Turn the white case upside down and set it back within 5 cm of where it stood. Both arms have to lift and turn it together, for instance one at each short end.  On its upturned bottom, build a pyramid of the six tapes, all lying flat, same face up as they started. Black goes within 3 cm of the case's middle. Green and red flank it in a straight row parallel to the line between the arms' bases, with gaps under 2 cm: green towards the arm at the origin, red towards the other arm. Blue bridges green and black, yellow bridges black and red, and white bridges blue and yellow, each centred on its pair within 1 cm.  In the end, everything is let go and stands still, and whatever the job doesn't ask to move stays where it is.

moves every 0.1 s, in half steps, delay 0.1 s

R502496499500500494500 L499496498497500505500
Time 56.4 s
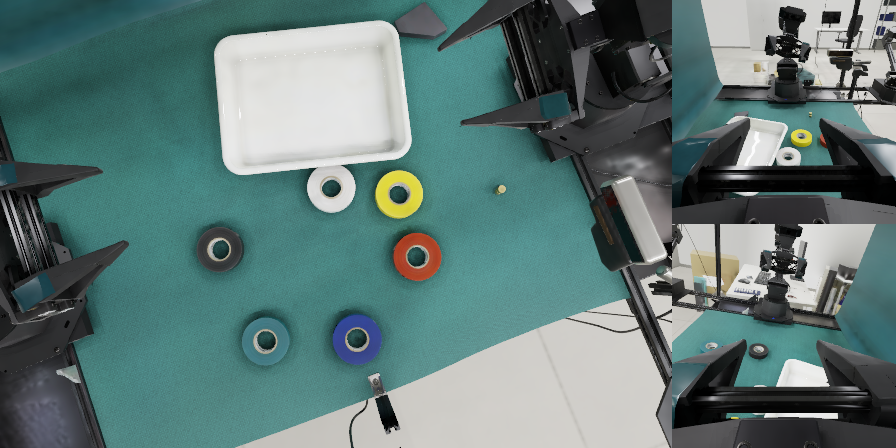C585 R528605294406500465466482592070 L447604265593502537537502407070

R504492499501500487500 L497492497495502512500
R508480498503500472500 L496480493491502526500
R510468497503500460500 L496470493486504537500
R510468497506500446500 L493468491481502551500
R510470499507502438500 L493468490479504558500
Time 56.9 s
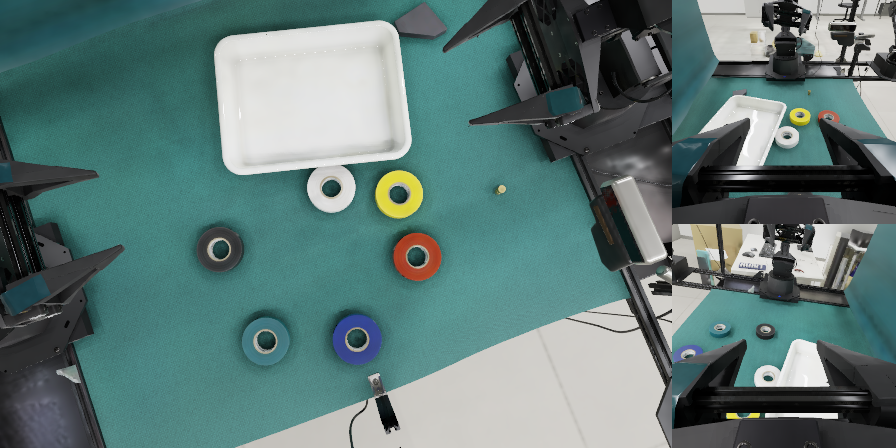C585 R530604294409521465462487592070 L446603264591523535535502406070

R512470497510504433500 L492470492479504564500
R512470499511506428500 L492474494476504569500
R512472499513504436500 L492476492478502562500
R510472499513504444500 L494476493480502554500
R506474500508504462500 L496478495488502537500
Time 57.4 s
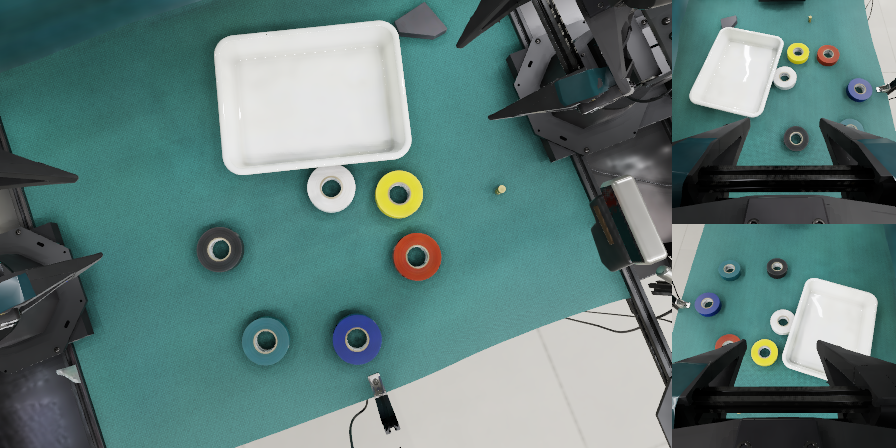C585 R533601294431566472461499592070 L444600262569568525532503405070

R504478501506502476500 L497480497492502523500
R502480499502500491500 L499484498497500511500
R500484500 L502486499
R498486501 L504486499
R498486501 L502488501
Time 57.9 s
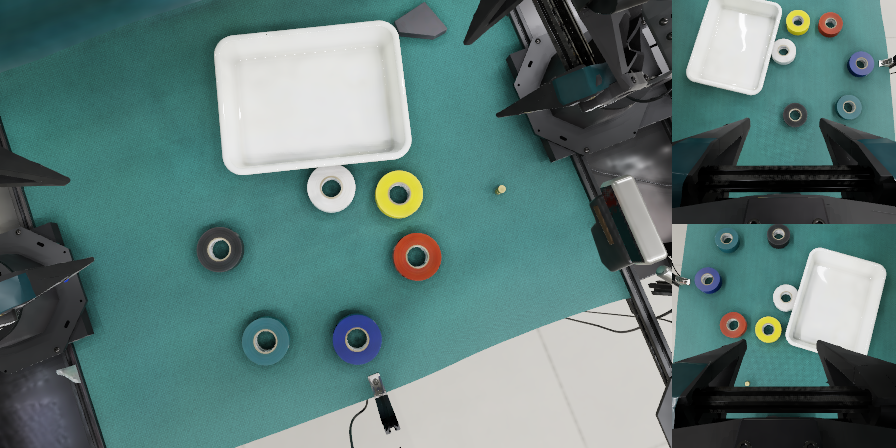C585 R534600294442578475462501592070 L443598261557579521531503405070

R496486499 L502486501
R498488501 L502490501
R498494501 L502496501
hold
hold
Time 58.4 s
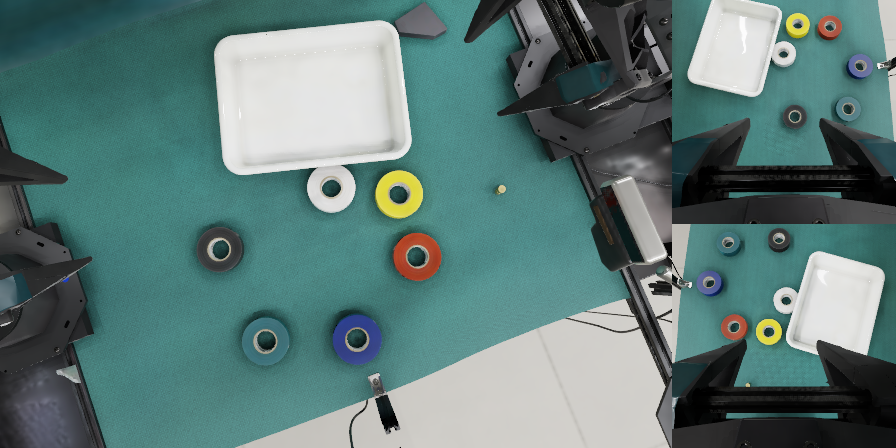C585 R534598294441577475462501592070 L443597261558579521531503405070

hold
hold
R499516511497512503463 L502516514501490496463
R498534521493522506463 L503532526500480494463
R497570540483542521475 L505570553505460480476
R496596551476554532493 L504600574508444469494
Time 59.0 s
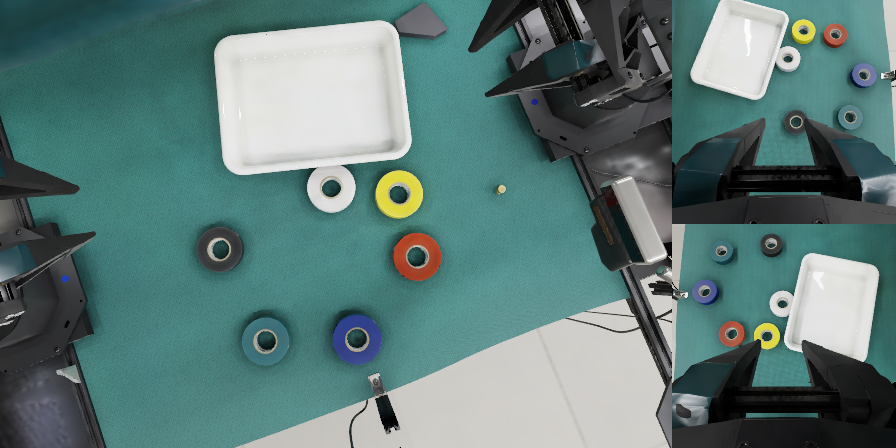C585 R533601296436573478472504596037 L444600264560576526540501408037

R495606555464554541500 L506608581509444458500
R496608553457548547500 L505606577508452454500
R495608555452544543500 L504602572498464455500
R497606555448536536500 L501602570490472457500
R499606554445534520500 L501602570473476462500
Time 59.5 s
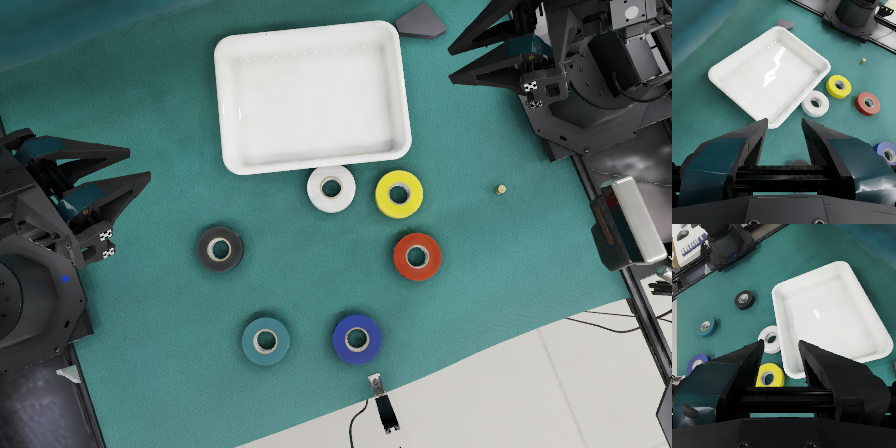C585 R532621308411543489507537593034 L447620280567554551569479431034

R501606556439534505500 L502604566459482466500
R500604546433536492500 L502582558458484470500
R504574530454518486500 L496572538455494480500
R507572531451516481500 L498582538443498481500
R508584535439518469500 L499594548429500483500
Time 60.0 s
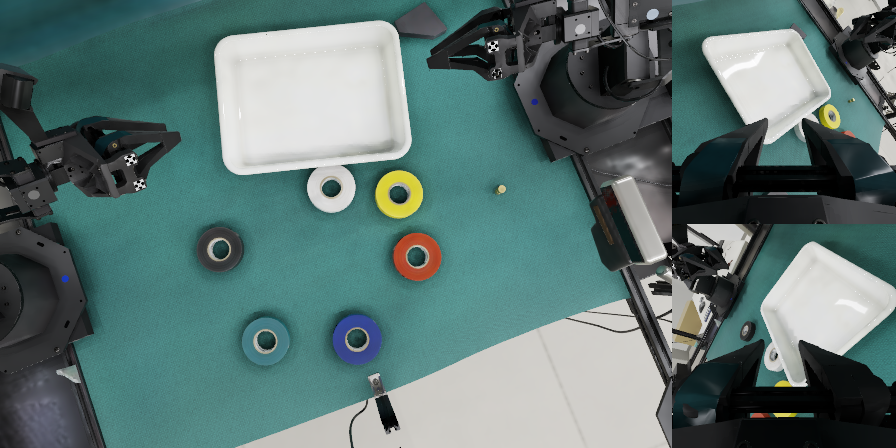C585 R530638317407536495526576560034 L449640294574552543567438460034

R511608547421526456500 L500592558420496481500
R513604540427524454500 L502574551431500484500
R510578522440516465500 L501560541445500489500
R503546512460508478500 L501538527465502493500
R503530510473506485500 L500522521478500496500
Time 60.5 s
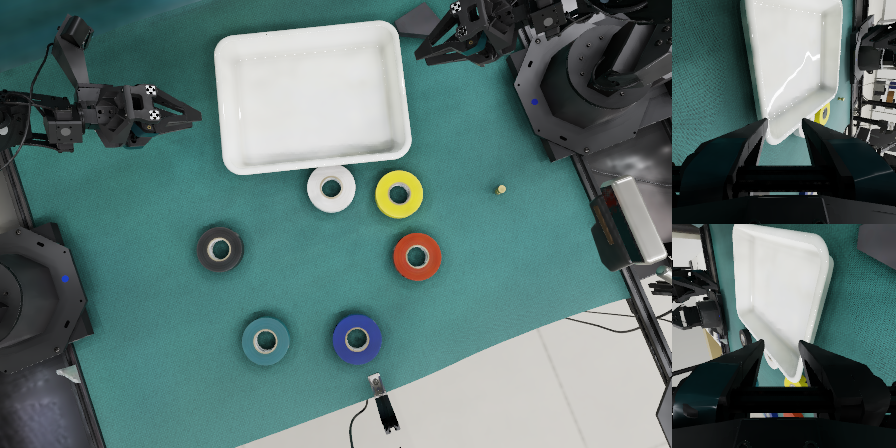C585 R532655324417554488553584513034 L450656303579559517560420498034

R503518503487502491500 L497508511491500498500
R504510501 L495500505
R504506501 L495494504
R504504501 L495494504
R506506498 L495494504
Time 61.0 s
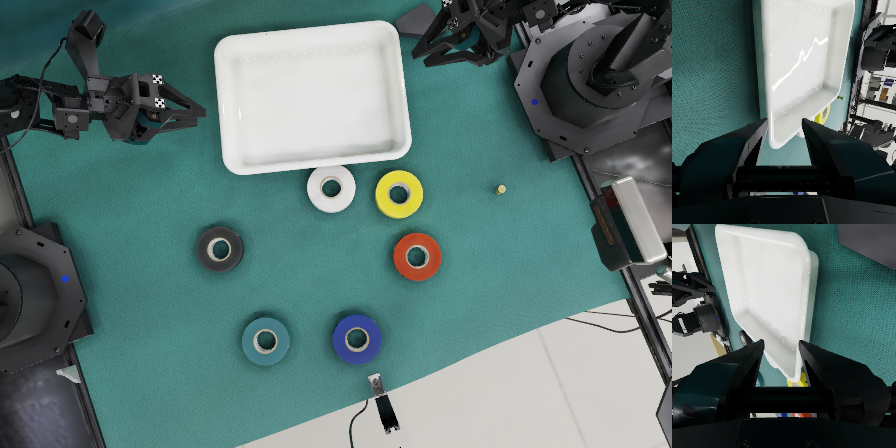C585 R531657325419557484557582506034 L451659305579560512560420504034

R504504499 L494494502
R504504501 L495494504
R504504499 L496494501
R504504499 L498494499
R505504496
R504504499 L497502497
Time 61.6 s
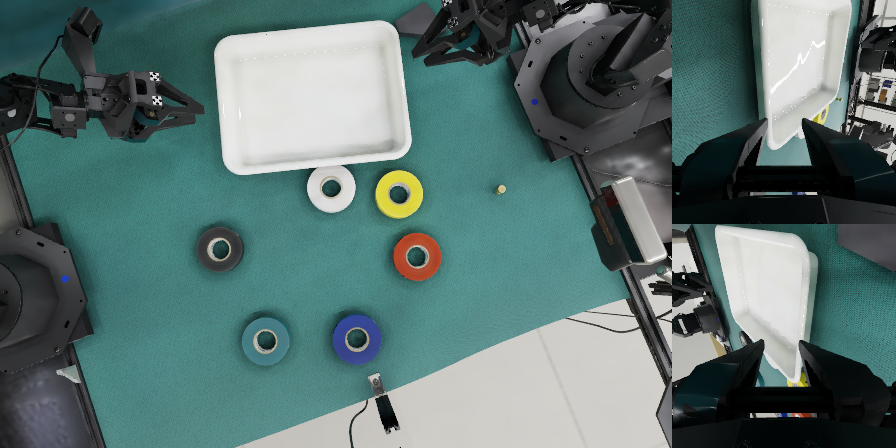C585 R532657325419557485557582505034 L450657305580559513559420503034

R503504497 L498502499
L499502498
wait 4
R491524498503500495500 L511524503499500504500
R481548499501502489500 L521548507499500511500
R469562492499500488500 L535562507497502511500
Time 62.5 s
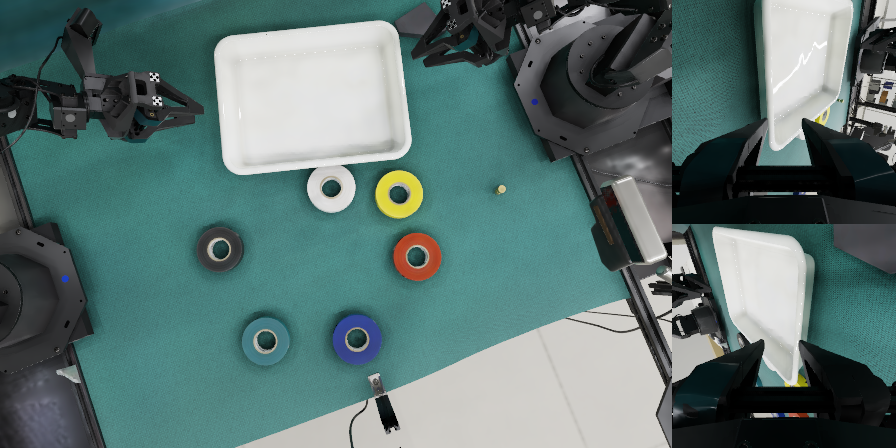C585 R531662325421560486560580506034 L450661306578562514562421504034

R459558493498502492500 L546558510498502509500
R458538497 L544544510
R462524496 L540532509
R472510497 L527516507
R481500499 L518506505
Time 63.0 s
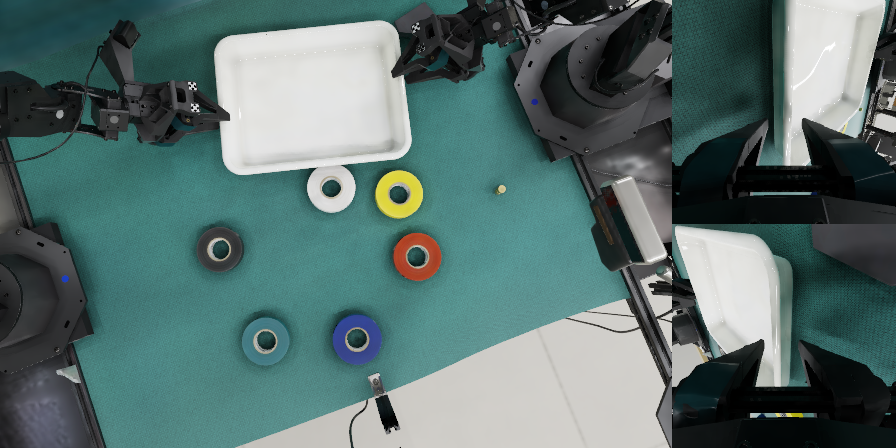C585 R525671324424564486564577505034 L457670307575565513565424505034

R487494499 L511500503
R490494501 L509502504
R491494498501498502467 L509502502502502499467
R491494498501498502467 L509500502502502499467
R493496498501498502480 L508500500502502499480
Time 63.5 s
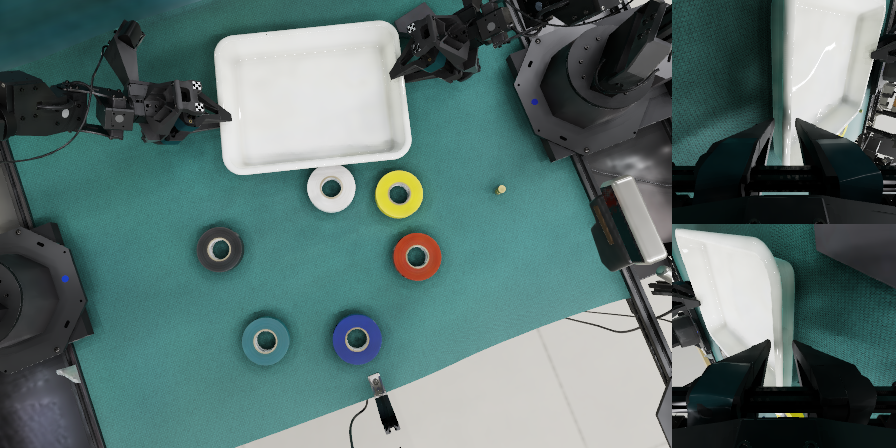C585 R524671324424563486563577505014 L458670307575565513565424504014

R498498499500498500494 L504500499500502500494
R498498499500498500494 L504500501500500500494
R498498499500498500494 L504500501500500500494
R496498499 L504500501
R496498499 L504500501
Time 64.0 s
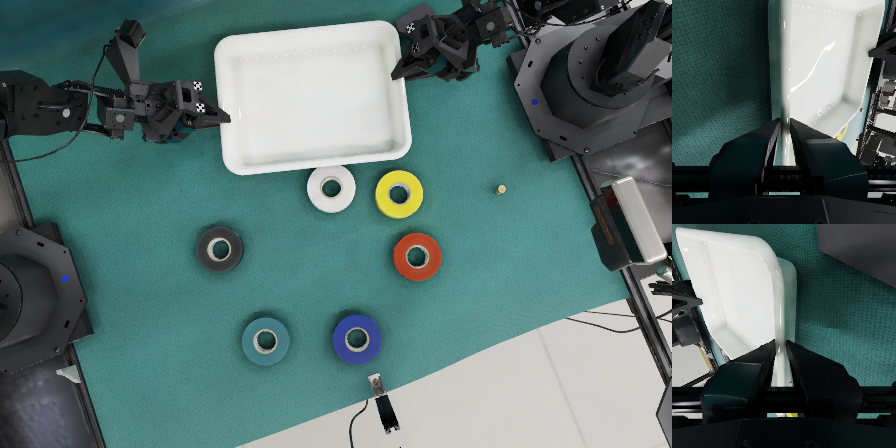C585 R524671324424563486563577505008 L458670307575565513565424504007

L504500501
L504500499
L504500501
R496498499 L504500499
L506500498
L504500499
L504500499
R496498499 L504500501
L504500499
hold
L506500498
R498490499499500504494 L504492501499500496494
R498482499500500508494 L504484499500500492494
R498458499500498521494 L502462501501500481494
R498436501498500530493 L501440502503500472494
R498406499498498544493 L500410500505500459494
R499392498498498551493 L498388499507498450494
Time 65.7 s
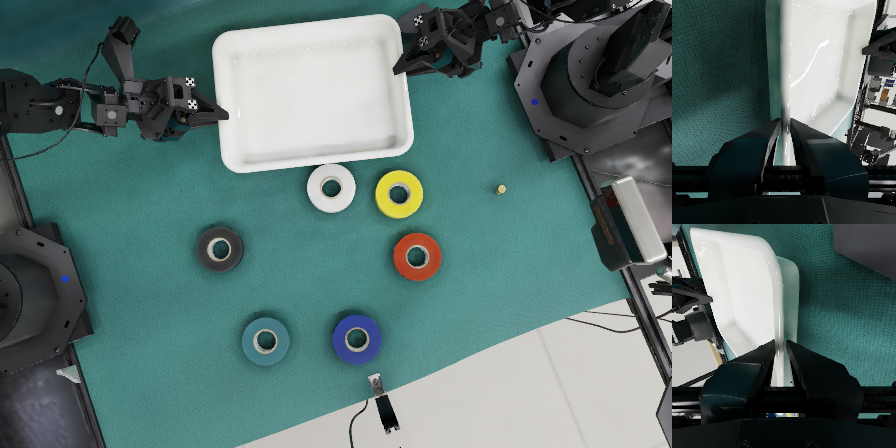C585 R524665324418555486555583505009 L458665307581557512557418503008

R501384498508496558492 L496380501518500447493
R501380498519496561491 L494380502531502450492
R499388498542492561490 L492390502550506457492
R499396498556492559490 L494398502564508463491
R499414498578488555490 L493414504583510477491
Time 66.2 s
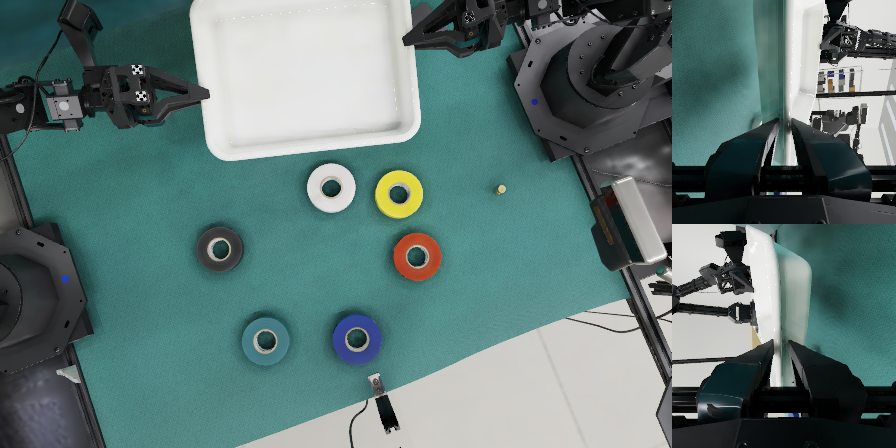C585 R523641325402517488513595527012 L457642308596522518526407474011

R499424496593486551490 L493426504598512485491
R498442494604486543490 L493440504607512495490
R496452493608488538490 L490452509609512502491
R493466496611490531490 L490466515611508510491
R491480496611494525491 L490474515612504514492
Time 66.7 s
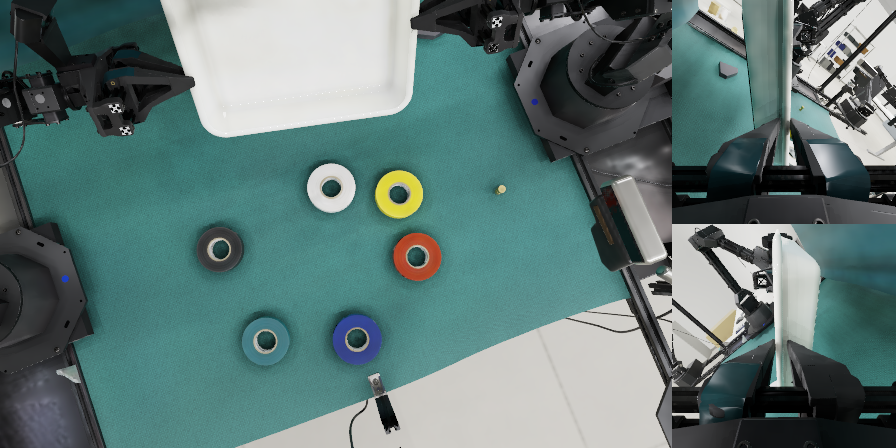C585 R523629326401498484485553584010 L456633310598508517519449416008

R493492496610498523492 L491482513613502516494
R491496498610500523493 L493484512611502516494
R491498498608500521494 L495484512611502518494
R491498498608500521494 L494486510611502518494
R491510498609496519494 L496494507609506519494
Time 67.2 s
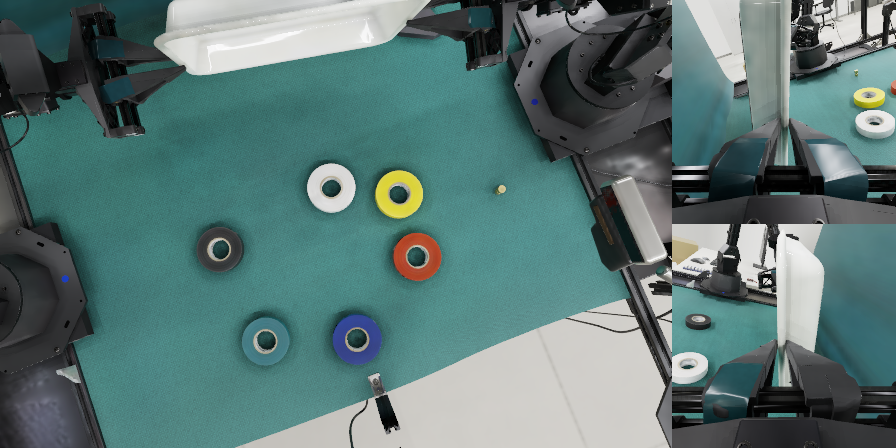C585 R522626325402497479482455588007 L453631314598506521516547413007

R489518499610496515494 L496502507608508521494
R490536503606492507494 L496520507600512530494
R491550505604492500494 L497536505593514536494
R492570508590492487494 L500558500574514541494
R493584510579494478494 L499574498557512546494
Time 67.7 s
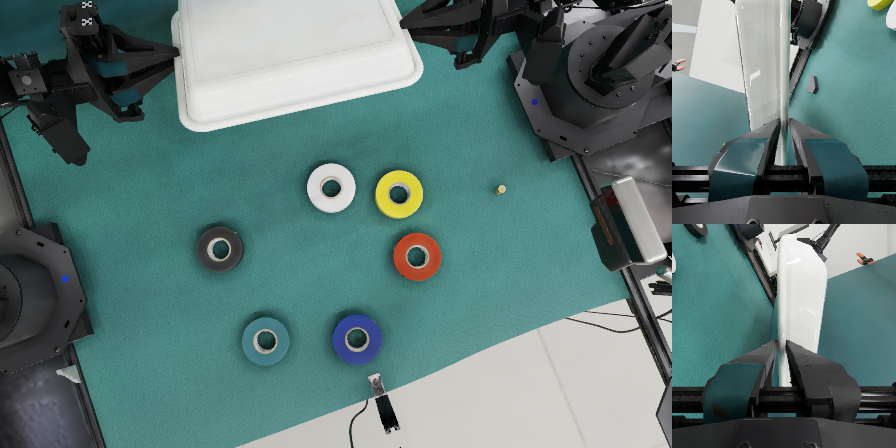C585 R520632323404509474483406528007 L452635316597512520495595468007

R492600508559496467494 L501592498533510549494
R494610508546498458494 L503604495517506551494
R496610507529502454494 L504608493500504550494
R498604507519502455494 L505606488488504547493
R497590505511504459493 L506592490484502540493
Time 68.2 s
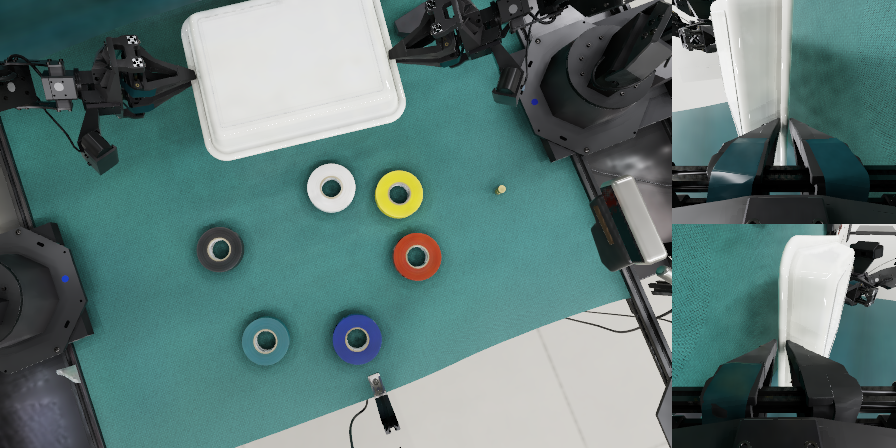C585 R520657323414547481455412486008 L450658317586547520454588491008

R497578505509504464493 L506580490485500535493
R499564504506504471493 L506564490489500526493
R499552504506502477493 L504552493490500522493
R497534503504502484493 L504536493492500515493
R499522502501502489493 L503522495492498508493
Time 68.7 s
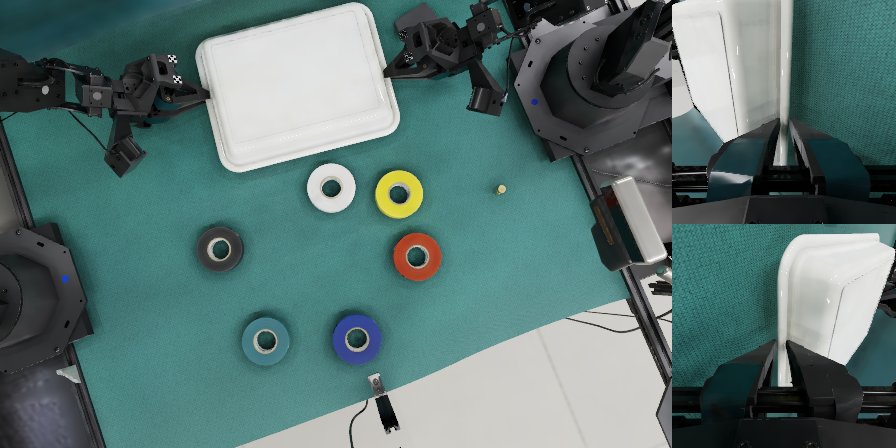C585 R520671324426565485437425482009 L450672316574565516436576486009

R500512500 L505510495495498504493
R498504501 L505504495
L503500497
L503500497
L505500495
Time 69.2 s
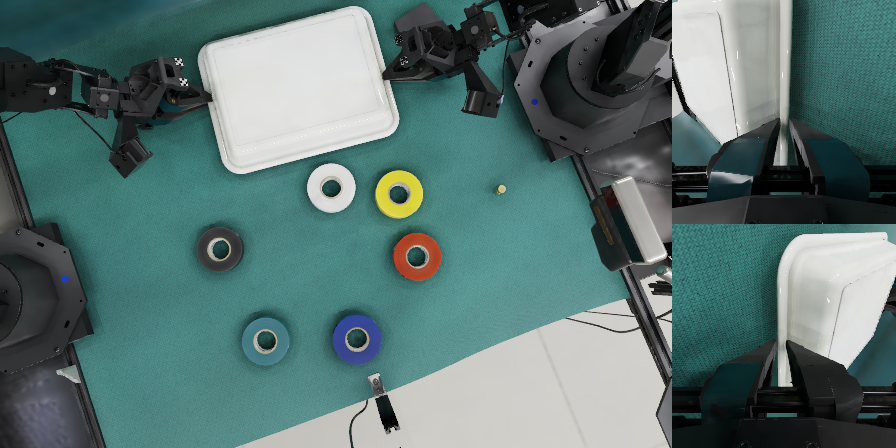C585 R520673324427567486435426481008 L450674316573567516434574486009

L503500495
L503498497
L503500495
L503498497
L503498497
L503498497
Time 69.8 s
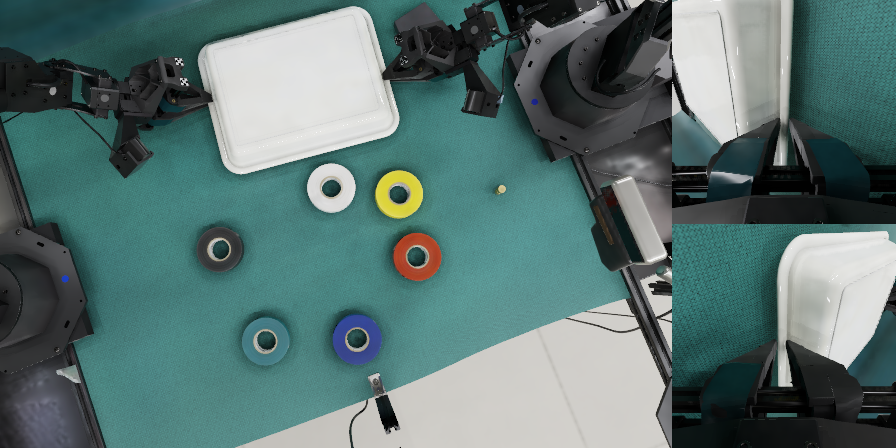C585 R520673324428568486435426482008 L450674316573567515435574485009

L503498497
L503498497
R498504501 L503504497
R498510499 L503510497
R498506501501500502514 L501508498500502500514
R500502500501498502512 L501504496500502500512
